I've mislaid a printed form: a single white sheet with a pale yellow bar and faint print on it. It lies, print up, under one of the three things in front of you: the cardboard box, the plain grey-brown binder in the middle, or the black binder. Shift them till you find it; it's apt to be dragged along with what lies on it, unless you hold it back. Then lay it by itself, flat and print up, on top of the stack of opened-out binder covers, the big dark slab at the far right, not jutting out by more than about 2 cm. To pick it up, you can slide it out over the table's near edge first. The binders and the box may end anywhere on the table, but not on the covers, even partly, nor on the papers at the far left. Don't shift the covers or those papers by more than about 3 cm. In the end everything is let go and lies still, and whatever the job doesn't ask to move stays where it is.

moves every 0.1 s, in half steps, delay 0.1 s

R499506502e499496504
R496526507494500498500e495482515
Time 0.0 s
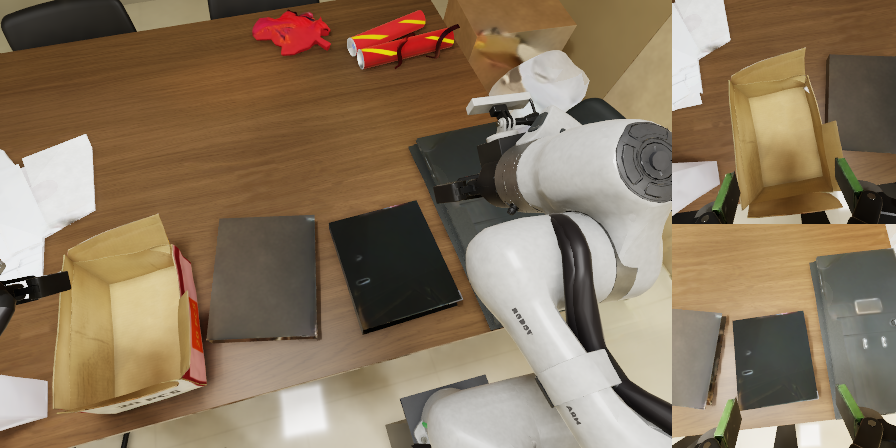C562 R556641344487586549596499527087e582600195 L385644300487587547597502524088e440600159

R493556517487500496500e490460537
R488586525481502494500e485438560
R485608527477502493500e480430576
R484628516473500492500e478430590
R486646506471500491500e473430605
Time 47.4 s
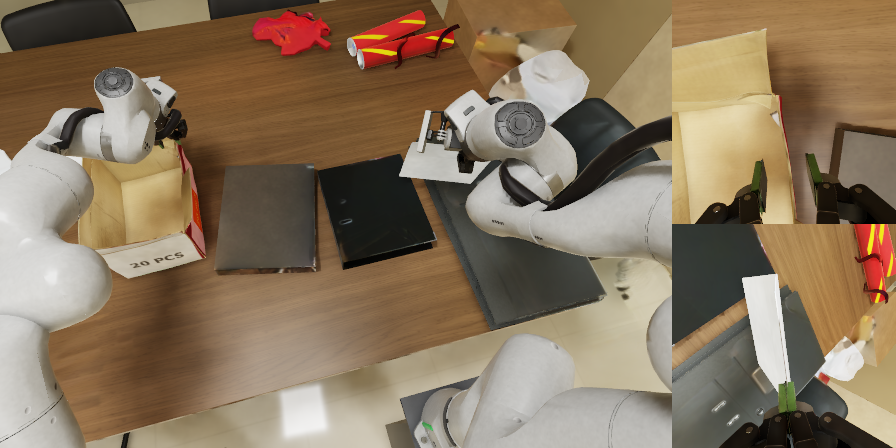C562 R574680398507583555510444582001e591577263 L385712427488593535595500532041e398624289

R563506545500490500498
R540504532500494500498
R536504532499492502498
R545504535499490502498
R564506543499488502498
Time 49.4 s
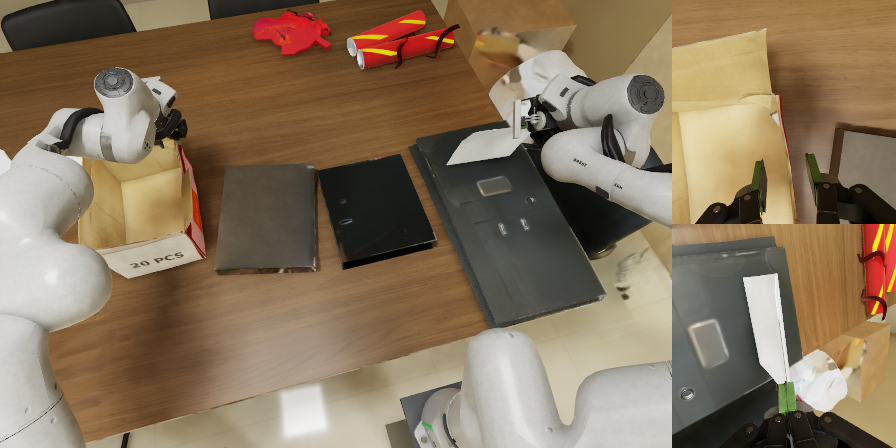C562 R623693424490583555486444582001e630609277 L385712427488593535595500532041e398624289

R506536466
R508540467
R503546463
R507558452
R507538464
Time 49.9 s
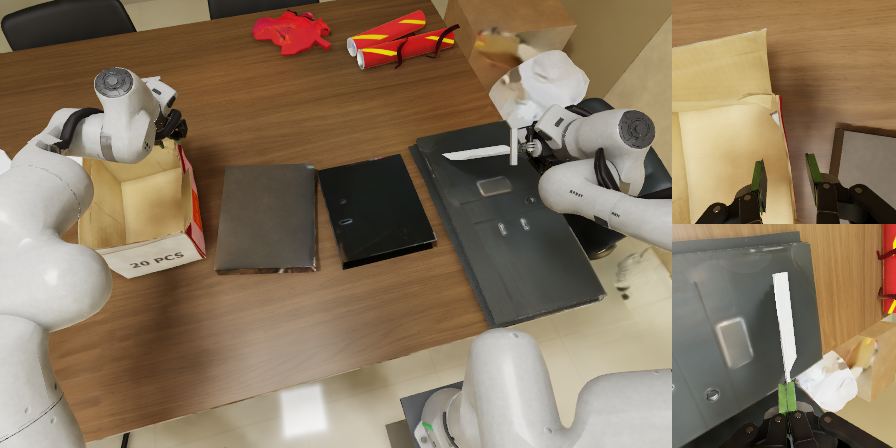C562 R624705414490583554485445582001e632610273 L385712427488593535595500532041e398624289

R506536468
R503546463
R509560452
R507540464
R505536470506500502498
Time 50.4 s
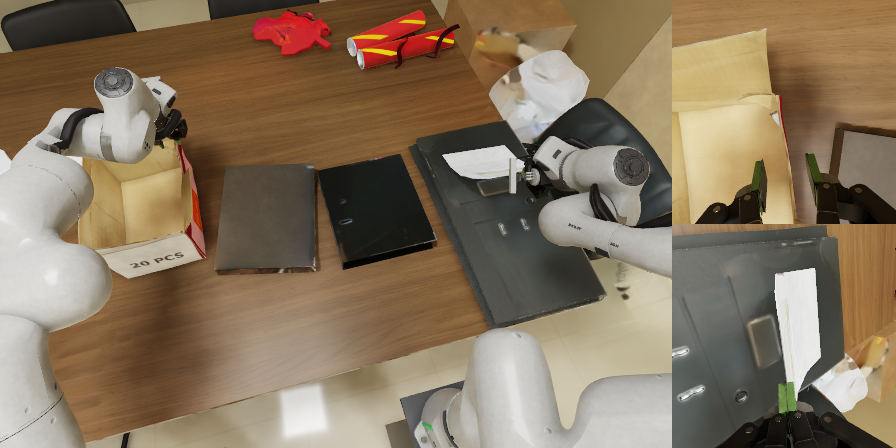C562 R626717403490583555485445582001e634611269 L385712427488593535595500532041e398624289

R505546466510500503498
R507562452511500504498
R505544466508500501498
R502536473508500501498
R503542470508500501498
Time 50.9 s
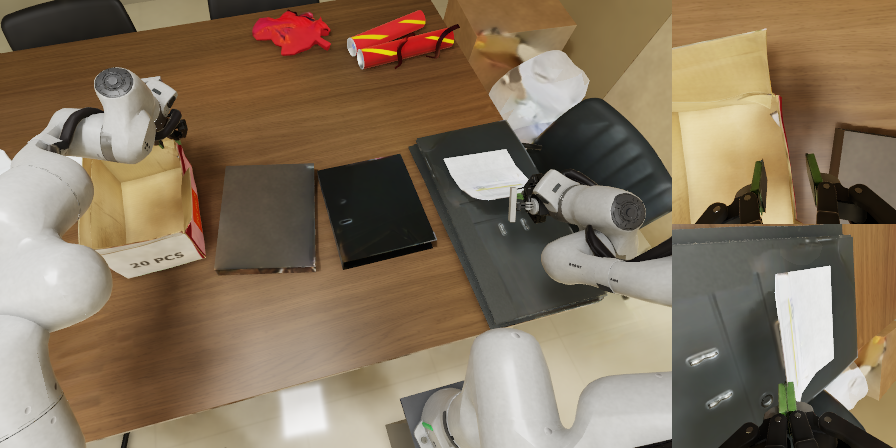C562 R628728394489579560487439578001e637616267 L385712427488593535595500532041e398624289

R507556458512500502498
R510546468508500501499
R515530478511502499498
R508528473508500501498
R495526482
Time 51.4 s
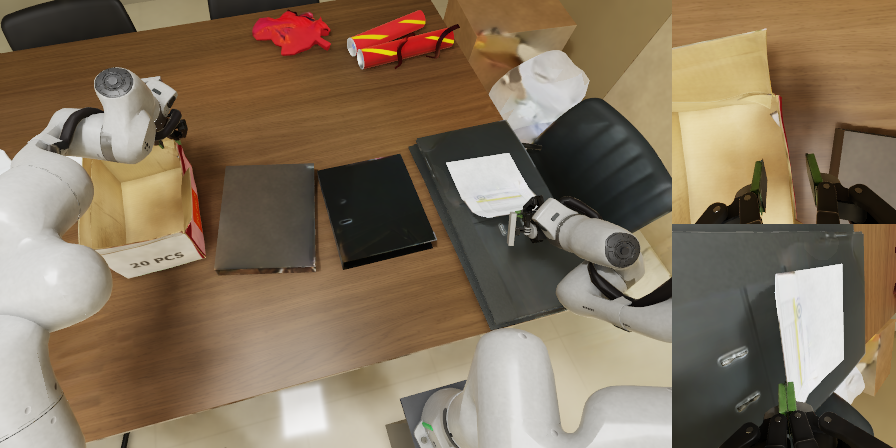C562 R630738386488574566487433573001e643629260 L385712427488593535595500532041e398624289

R501522490504500499498
R504516489
R504514489504502501498
R501512490
R501510492502500501498
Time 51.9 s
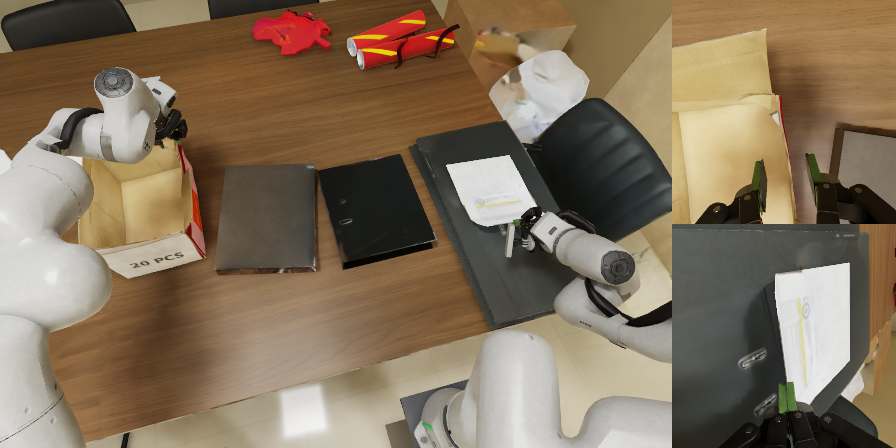C562 R630743382488572568488431571001e646637253 L385712427488593535595500532041e398624289

R501510492503500499498
R501512490504500499498
R501510492
R501504496
R499500502
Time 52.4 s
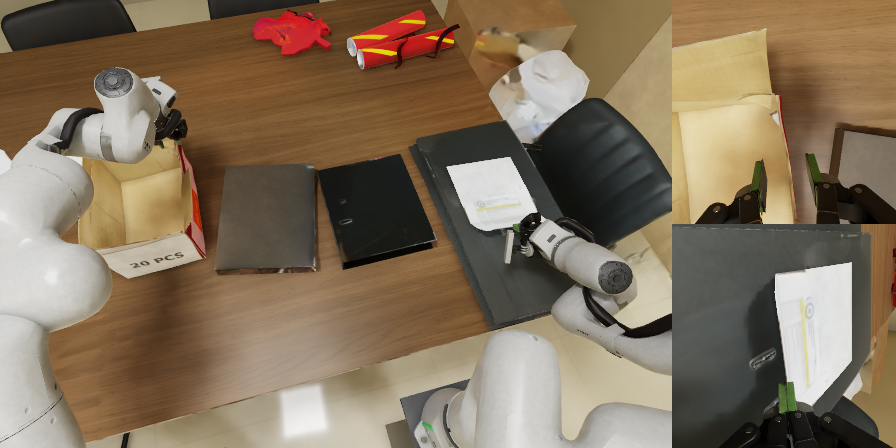C562 R630746380488571570488429570001e647642249 L385712427488593535595500532041e398624289

hold
hold
hold
hold
R501504498500500500514
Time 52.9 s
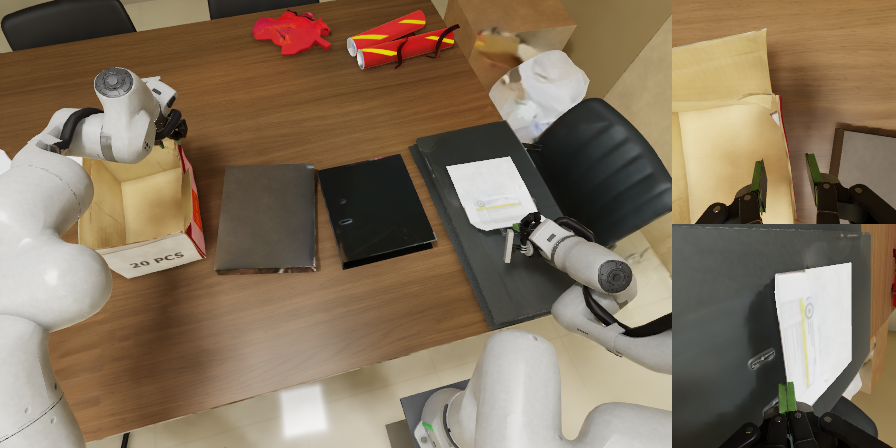C562 R630746381488571570488429570001e647642249 L385712427488593535595500532041e398624289

R501506496500500500507
R500510494500500500520
R500512494499498502512
R503508476499500502516
R508500463500500500507e497490476
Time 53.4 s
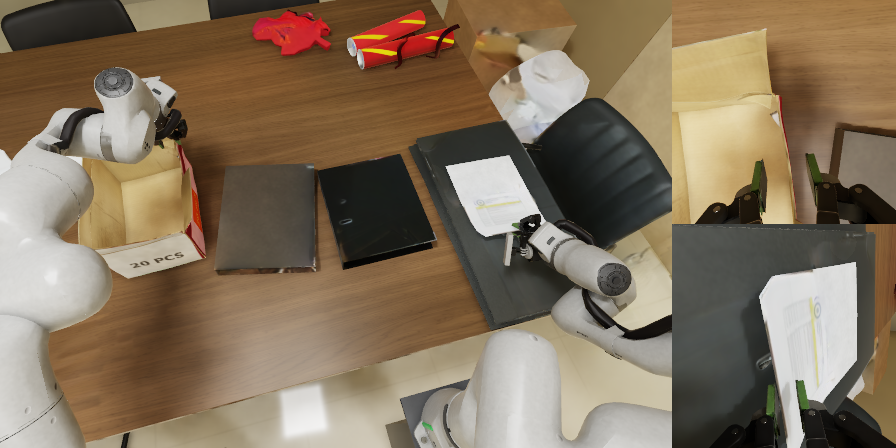C562 R630748379487571569488430570023e647642248 L385712427488593535595500532041e398624289

R509488451501500498506
R506482447
R504448461500498500512
R500418473500498500509
R502396482498500499516
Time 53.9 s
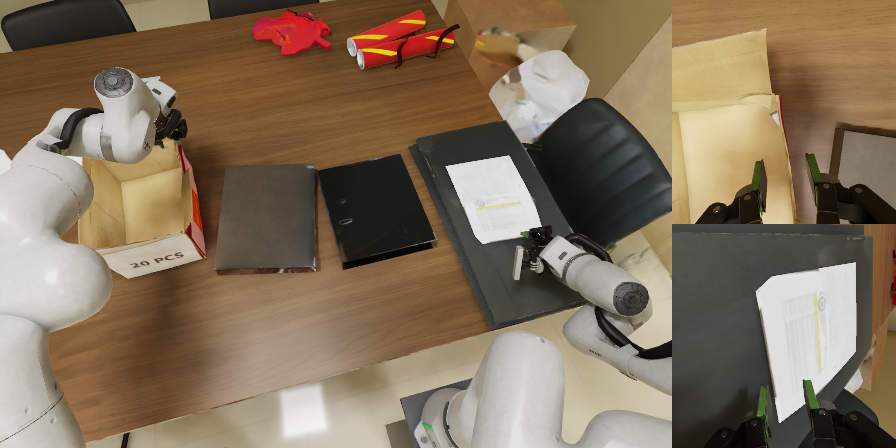C562 R632741368487570570487429569037e644634242 L385712427488593535595500532041e398624289

R502398482497502501509
R498444487499500502507
R497486495
R493512502
R497508501
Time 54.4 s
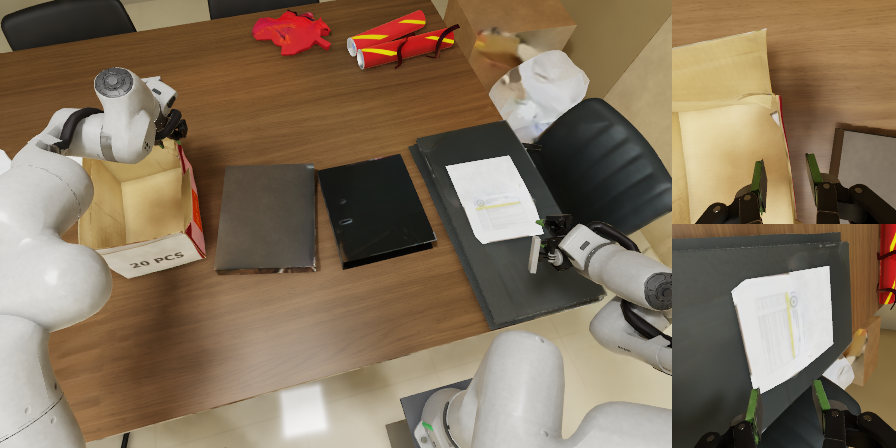C562 R632725366487571569488430570050e636613246 L385712427488593535595500532041e398624289

R504498499
hold
hold
hold
hold
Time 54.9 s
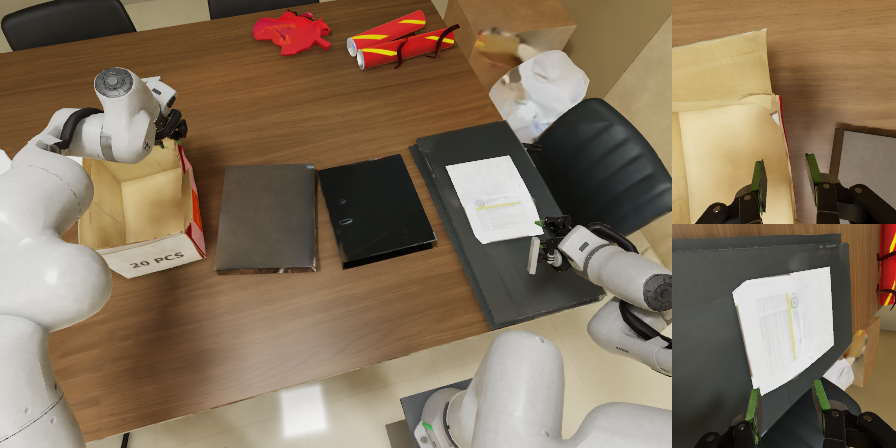C562 R633726366487571569488429570050e637615246 L385712427488593535595500532041e398624289

hold
hold
hold
hold
hold
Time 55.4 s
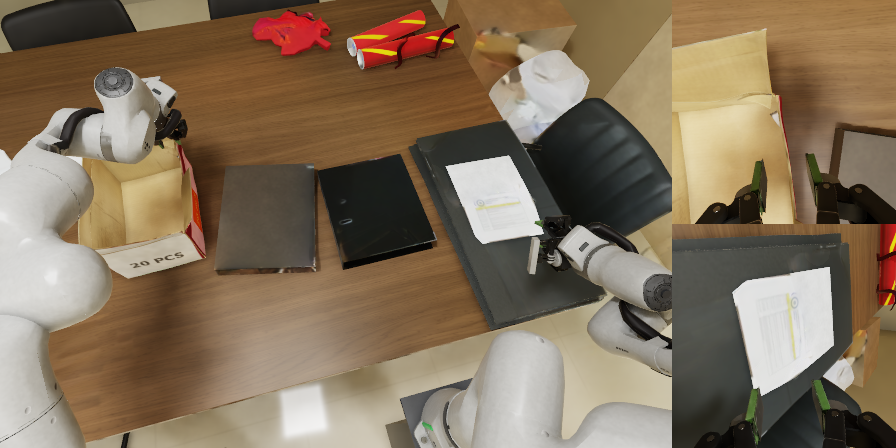C562 R633726366487571569488429570050e637615246 L385712427488593535595500532041e398624289

hold
hold
hold
hold
hold
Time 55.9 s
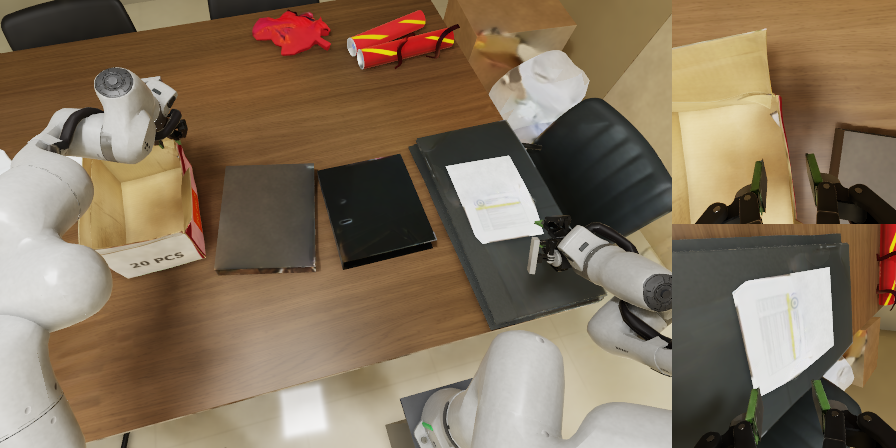C562 R633726366487571569488429570050e637615246 L385712427488593535595500532041e398624289

done
